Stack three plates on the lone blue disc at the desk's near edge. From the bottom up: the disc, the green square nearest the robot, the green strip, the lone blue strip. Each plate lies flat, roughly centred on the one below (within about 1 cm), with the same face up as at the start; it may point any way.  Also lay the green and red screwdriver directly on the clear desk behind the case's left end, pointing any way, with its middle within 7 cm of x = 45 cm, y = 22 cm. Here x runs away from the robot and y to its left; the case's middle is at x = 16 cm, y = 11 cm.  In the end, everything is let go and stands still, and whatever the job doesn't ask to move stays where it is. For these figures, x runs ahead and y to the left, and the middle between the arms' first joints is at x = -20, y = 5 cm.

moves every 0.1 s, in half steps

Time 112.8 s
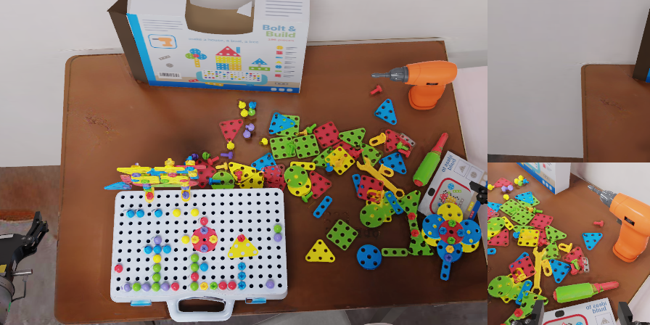C570 R600731330444557560572498569071e615708215 L406732308488559580599502513071e456723192

R490502499499496497500
R479506499497494497500
R471508499497490495500e535470497
R471508499497490495500e544460494
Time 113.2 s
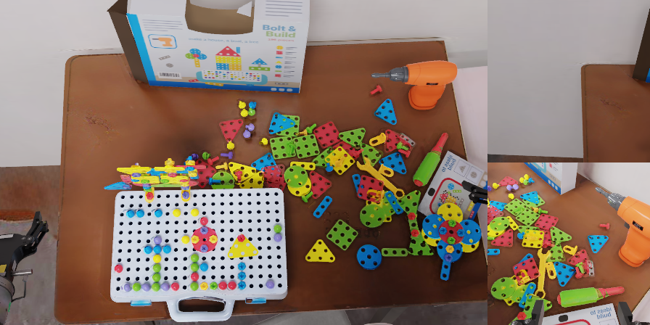C570 R597731331443559557569497572071e618705215 L406732308488559580599502513071e456723192

R471514492494488494500
R470512494496488494500
R473508497497490495500
R473506499497492495500e534470507
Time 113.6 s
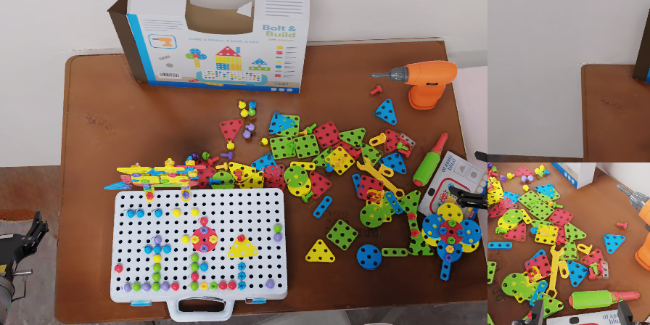C570 R591733330441562552564497577071e623702216 L406732308488559580599502513071e456723192

R471508499497490495500e539464509
R469512492494488492500
R470510496496490494500
R469508498497490495500
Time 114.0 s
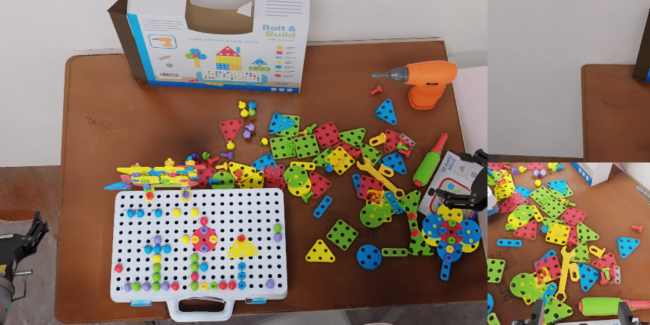C570 R586735329440566546559497581071e628697219 L406732308488559580599502513071e456723192

R469508498497490495500
R471506499497490495500e525482521
R473506499497490495500e526480523
R472510495496488494500
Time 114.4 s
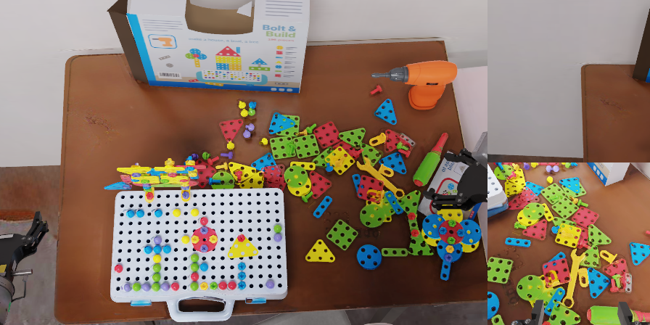C570 R580737329440569541553497585071e632695223 L406732308488559580599502513071e456723192

R470508496496490494500
R468508500497490495500
R466506499497488495500
R469508498497490495500
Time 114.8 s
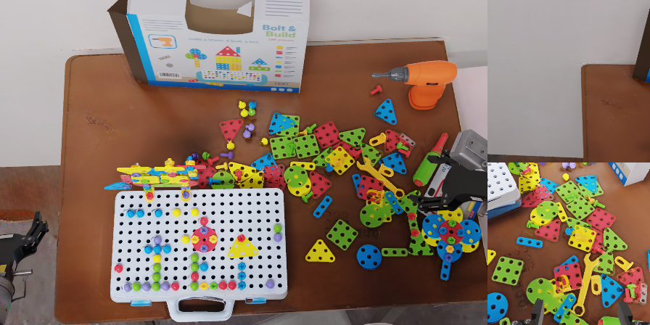C570 R575739329440572534547497588071e635694228 L406732308488559580599502513071e456723192

R473506499497490495500
R471506499497490495500
R470506501497490495500
R468506500497490495500
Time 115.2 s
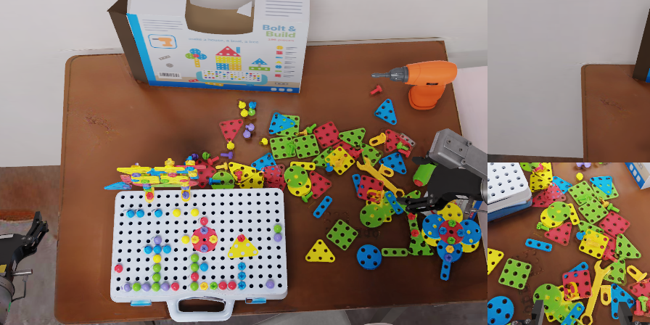C570 R569740328440575529541498591071e637693234 L406732308488559580599502513071e456723192

R470506501498490493500
R471508499498488493500
R469506498497488495500
R475506500497492495500
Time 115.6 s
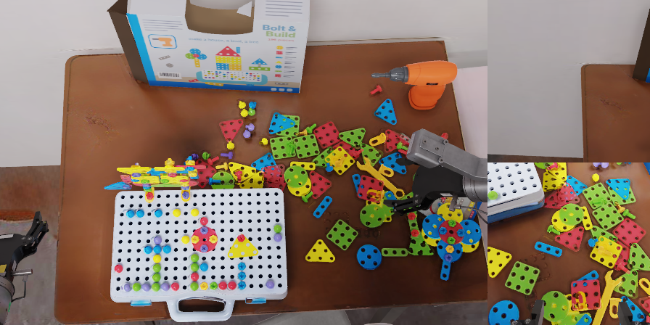C570 R563742328442578523535498594071e639692242 L406732308488559580599502513071e456723192

R475506500497490495500
R473508499498486493500
R473508499498486493500
R471508499498486493500
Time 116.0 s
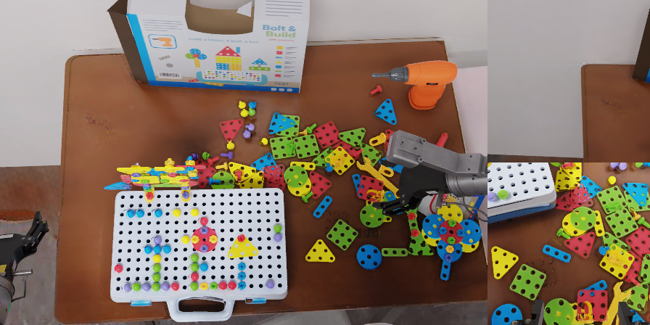C570 R558744327443581516526499597071e641690250 L406732308488559580599502513071e456723192

R473506497498488493500
R476506496502480488486
R477508494503474484486
R484504497502480488491
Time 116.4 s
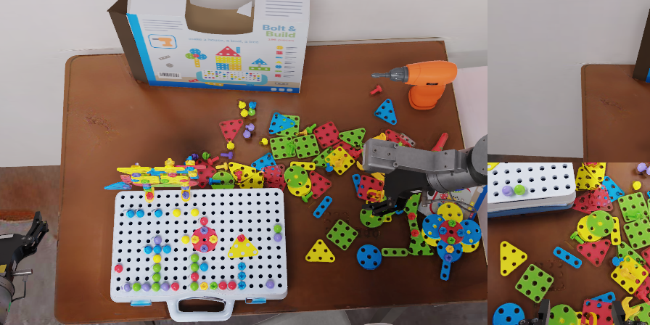C570 R553745326448585509512497599058e642686261 L406732308488559580599502513071e456723192

R491502495504478489500
R495504490506472483500
R496504488506468481500
R493500489506466481500
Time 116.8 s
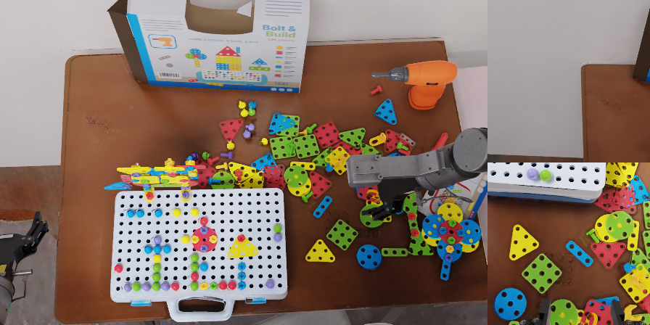C570 R552747323457590502492494599058e642680270 L406732308488559580599502513071e456723192

R492500491508466482500
R491498495508468482500
R490498492508468484500
R485496493507468485500e480502540
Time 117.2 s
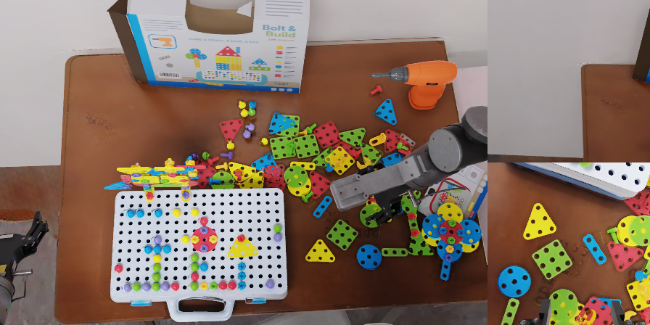C570 R551748321470595497468492594058e638679279 L406732308488559580599502513071e456723192

R487494494505480491500e488490530
R492494499505482491500
R495500496506480489500
R490500492505480491500
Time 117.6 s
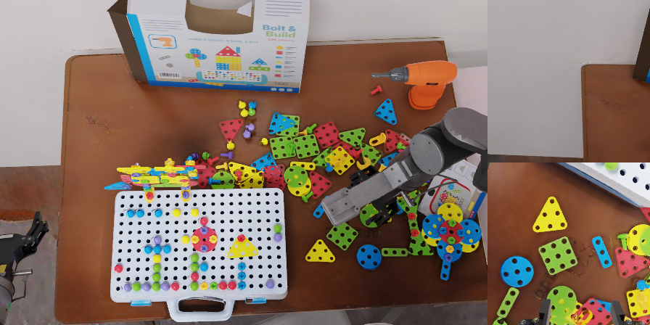C570 R550748320478598497454492589058e635680284 L406732308488559580599502513071e456723192

R491500491503480491500e485494527
R491500491503482491500e486488529
R494496498505482491500
R494496498504484493500
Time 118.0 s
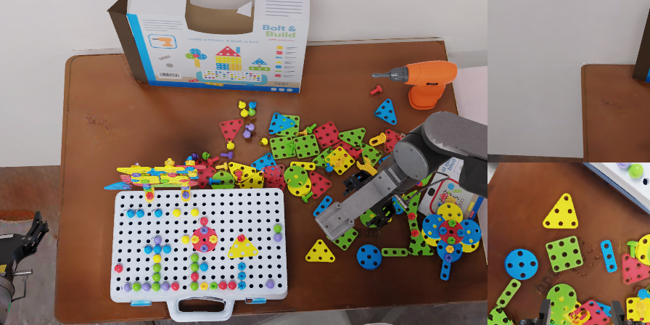C570 R549748318485599497443494582058e633679289 L406732308488559580599502513071e456723192

R492500493503484492500
R494500494503482491500
R495498496505482491500
R494496498505484491500
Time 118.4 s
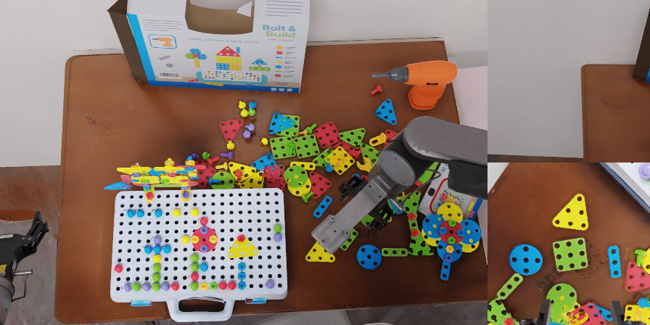C570 R549749317492600498434497575058e630675294 L406732308488559580599502513071e456723192

R493498496503484491500e481470532
R493496496503482491500
R494496500504484493500
R496498501504488495500
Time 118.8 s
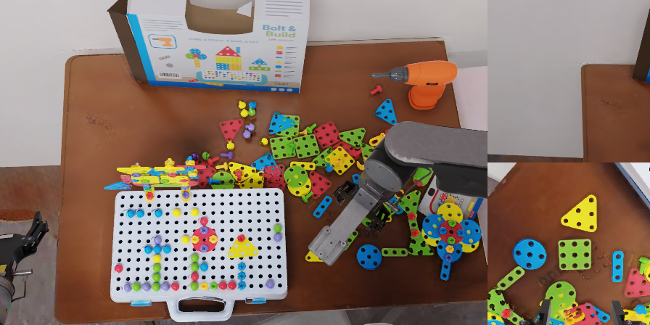C570 R548749316498600499426499567058e626670299 L406732308488559580599502513071e456723192

R497498497504490495500
R497498497501494496500
hold
hold
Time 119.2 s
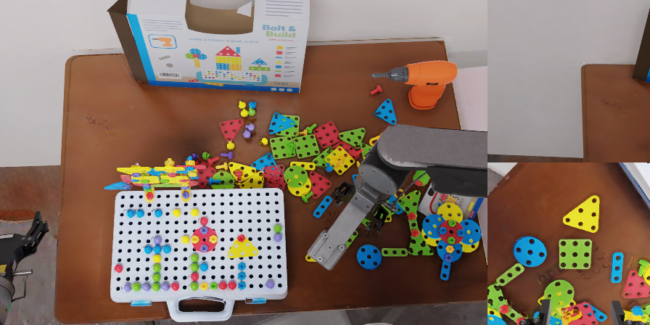C570 R547748316500600500423500564058e625669301 L406732308488559580599502513071e456723192

hold
hold
R499514497
R499524496
R499526496
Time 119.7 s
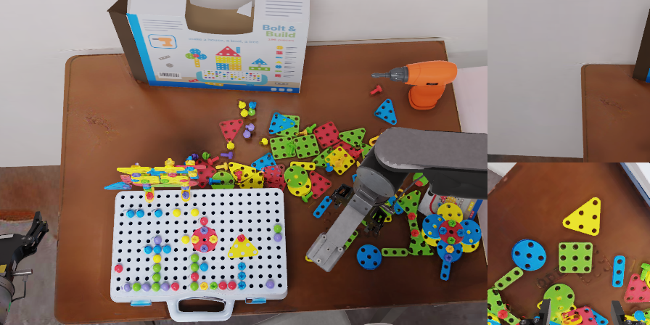C570 R547751315500600500424500564058e624669301 L406732308488559580599502513071e456723192

R497526495e493490508
R496528494e492486510
R498526499
R497528497
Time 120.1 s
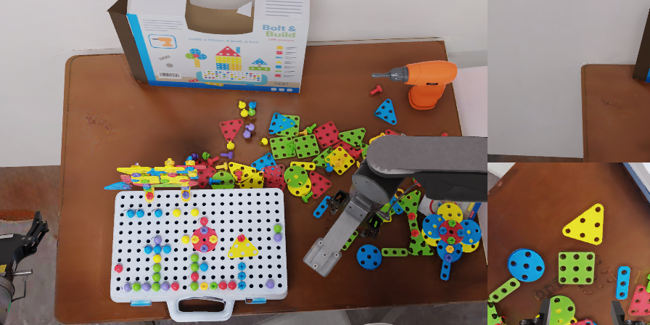C570 R546757314500600500424500564058e623669303 L406732308488559580599502513071e456723192

R497528495500498500500
R498528493
R497524495e491494509
R497524495e491490509
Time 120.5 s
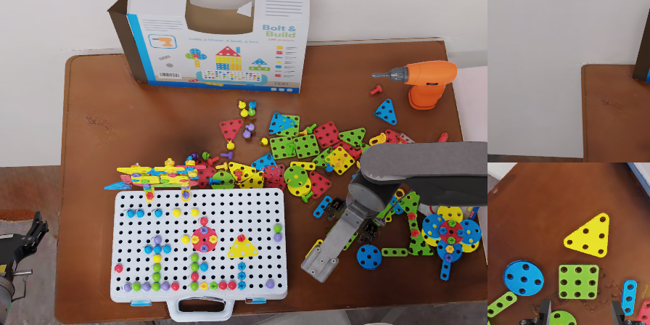C570 R546762313500600499423501564058e621669304 L406732308488559580599502513071e456723192

R499518502
R498516499
R499516497
R499516497
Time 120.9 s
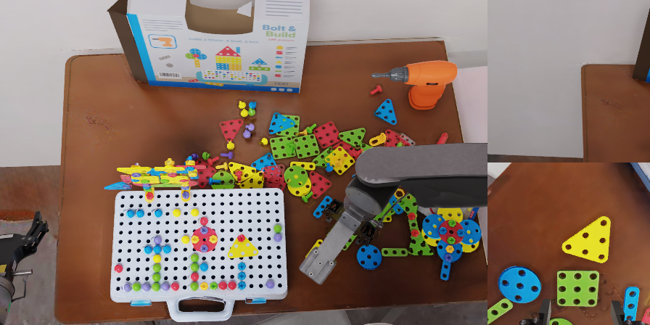C570 R546765313500600500423500564058e620669305 L406732308488559580599502513071e456723192

R499516497
R498514499e493492508
R499512497e493490508
R499508504
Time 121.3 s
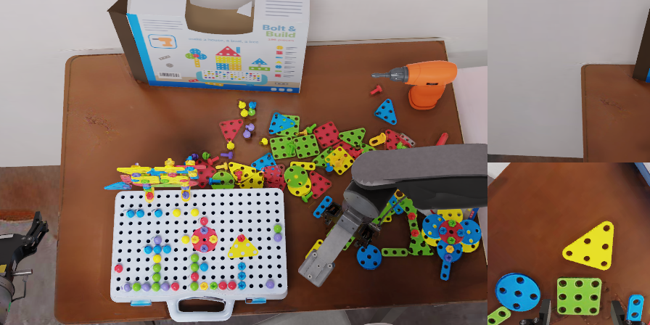C570 R545768312501600500423501564058e619669306 L406732308488559580599502513071e456723192

R499508502
R500506500
R499506497
R498508499
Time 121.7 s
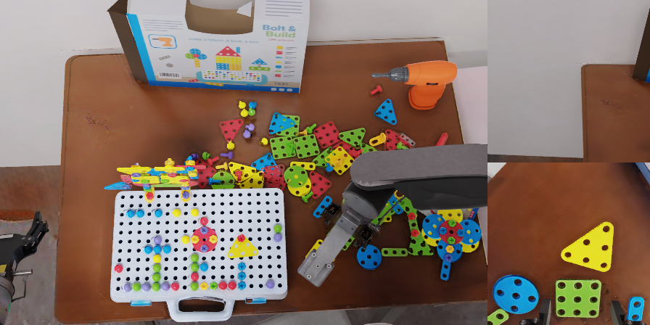C570 R545769312501600500423500564058e618669306 L406732308488559580599502513071e456723192

R500510500
R501510498
R501510498e494492504
R500510500e494492506
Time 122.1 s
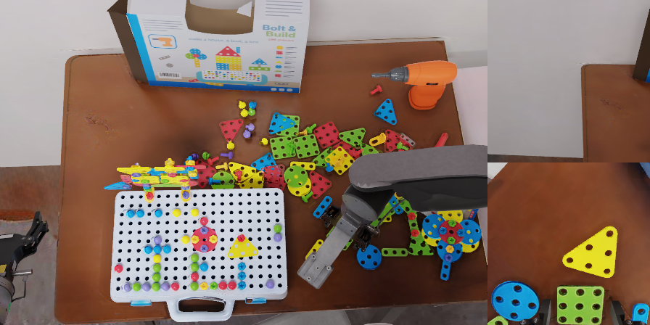C570 R545771312500600499423501564058e617669307 L406732308488559580599502513071e456723192

R499506504
R497506501
R500508500
R501506498
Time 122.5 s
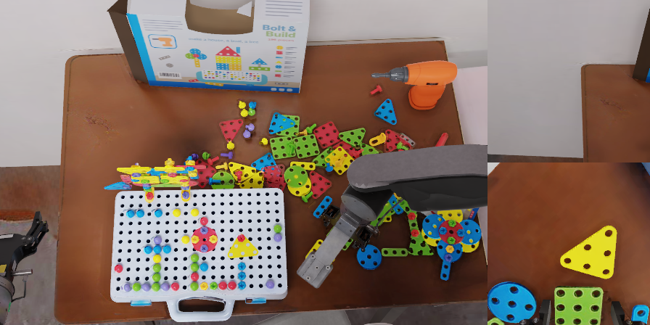C570 R545772312500600500423500564058e617669307 L406732308488559580599502513071e456723192

hold
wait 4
R500500500
R500500500500498500476
R500500500500498500476
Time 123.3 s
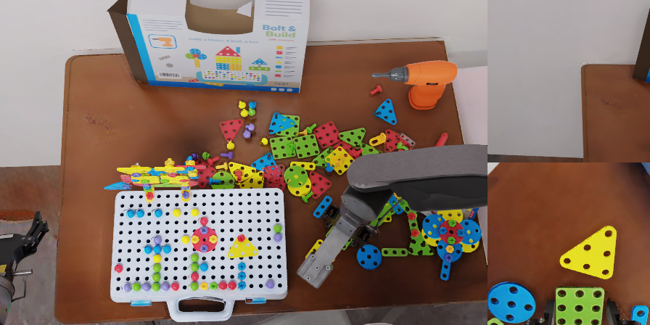C570 R545772312500600500423500564049e617669307 L406732308488559580599502513071e456723192

R501500498500500500485
R501500498500500500490
R501500498500500500490
R501500498500500500490
R501492498
R500484500
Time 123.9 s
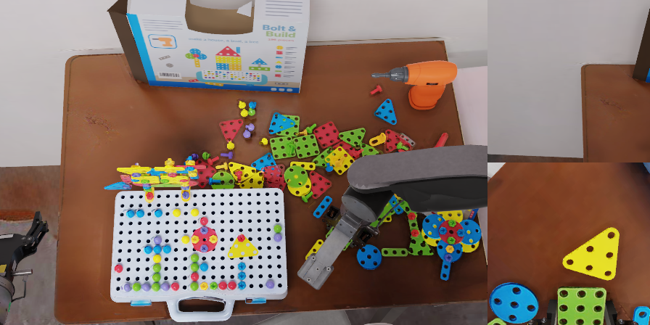C570 R546771312501600500423501563044e617669307 L406732308488559580599502513071e456723192

R502476501500506500490
R504470499501512503490
R502480501501508503490
R506490496502518501490
